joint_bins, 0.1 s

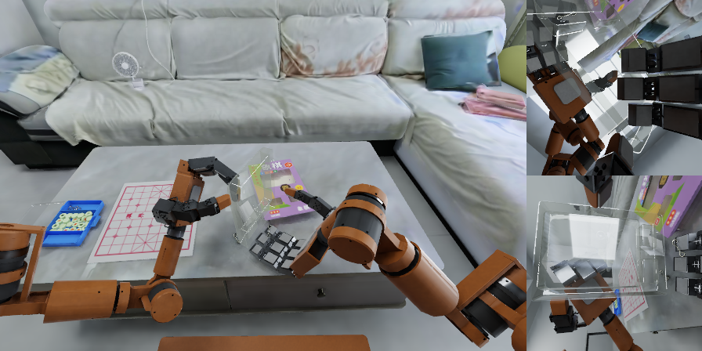R joints 146 -91 -135 -96 -139 -114 8, 533 -48 158, 67 64 38, 35 -73 59, 114, tips -128 -30 147, -226 -162 110, -204 -195 108, -176 -221 95. L joints -137 -79 12 68 88 -85 -38, 495 71 251, -40 -92 -7, 91 -39 -14, 15, tips -135 66 122, -122 93 117, -85 107 115, -64 133 105. Torso joints 221. Base. Camera 88 1 681, 74 0 -67, -1 -100 0

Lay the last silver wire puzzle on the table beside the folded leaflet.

128 128 128 128 128 128 128 255 128 128 128 128 128 128 128 128 128 128 128 128 128 128 128 128 128 128 128 29 128 128 128 128 128 128 128 128 128 128 128 128 128 128 128 128
